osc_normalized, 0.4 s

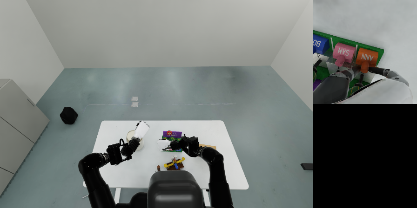R 501 -25 8, 36 -15 -92, -9 98 -20, 13, tips -25 138 199, -32 171 214, -39 127 163, -60 130 156, -81 134 150. L 558 133 186, 55 1 -84, 61 -69 39, 24, tips 29 115 189, 30 176 200, 37 127 148, 58 132 141, 79 136 135. Camera -72 22 1126, 69 1 -73, -2 -100 -3

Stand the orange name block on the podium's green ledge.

[-0.002, 0.004, 0.003, 0.016, 0.000, 0.006, 0.54, 0.000, 0.000, 0.000, 0.000, 0.015, 0.002, 0.000, 0.000, 0.000, 0.000, 0.000, 0.000, 0.000, 0.000, 0.000, 0.000, 0.000, 0.000, 0.000, 0.000, 0.000, 0.40, 0.000, 0.000, 0.000, 0.000, 0.000, 0.000, 0.000, 0.000, 0.000, 0.000, 0.000, 0.000, 0.000, 0.000, 0.000]
